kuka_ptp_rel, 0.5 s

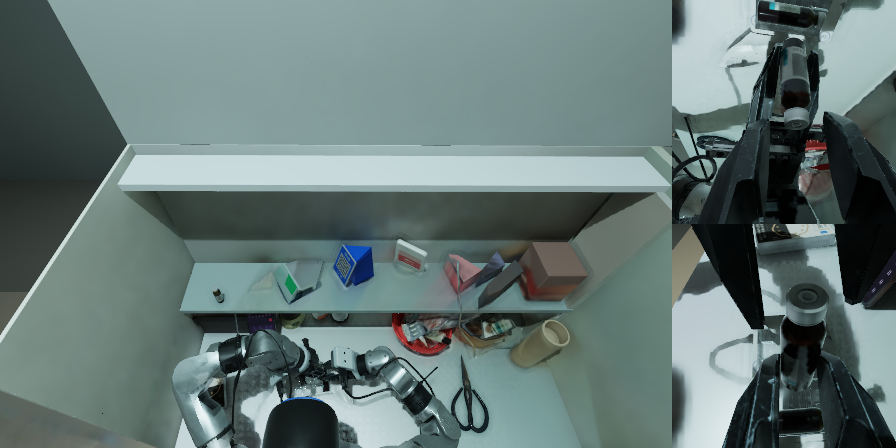R joints -33 -48 26 -20 38 28 57, 229 -8 83, -4 91 -41, 100 4 -2, 17. L joints -118 55 -79 -16 63 -67 -1, 229 -6 135, 12 -45 -88, 96 28 -1, 27. Camera -44 -37 990, 65 -1 -76, -1 -100 1

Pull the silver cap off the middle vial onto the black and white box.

R: PTP_REL {A1 0.08, A2 -0.07, A3 0.06, A4 0.02, A5 -0.05, A6 -0.06, A7 -0.19}
R: GRIP(2.5)
L: PTP_REL {A1 -0.49, A2 -0.16, A3 -0.07, A4 0.41, A5 -0.72, A6 -0.23, A7 -0.55}
L: GRIP(0.0)
